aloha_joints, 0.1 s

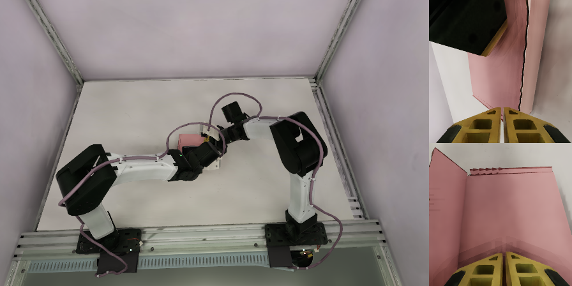R joints 27 113 64 -10 -40 -47, 337 -12 53, 5 75 -66, 100 -8 -1, 0. L joints -59 99 56 -20 -37 42, 281 31 86, 71 -1 -71, -71 3 -71, 0. Camera -179 -23 900, 53 -3 -85, -4 -100 1
[-1.030, 1.722, 0.982, -0.343, -0.649, 0.736, 0.00, 0.475, 1.965, 1.115, -0.182, -0.696, -0.827, 0.00]

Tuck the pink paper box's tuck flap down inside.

[-1.035, 1.720, 0.951, -0.301, -0.633, 0.746, 0.00, 0.475, 1.965, 1.115, -0.183, -0.696, -0.827, 0.00]
